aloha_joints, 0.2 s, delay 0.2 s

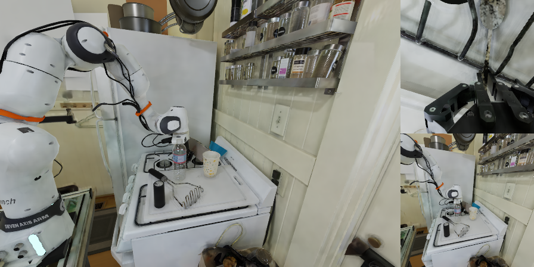R joints 42 26 -23 -125 5 151 95, 550 165 39, 8 -10 -99, 98 21 5, 14. Camera 260 -544 507, 45 84 -32, 89 -46 5
[0.731, 0.459, -0.396, -2.174, 0.090, 2.632, 1.652, 0.16]

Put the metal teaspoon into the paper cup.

[0.850, 0.373, -0.501, -2.186, -0.029, 2.515, 1.817, 0.00]
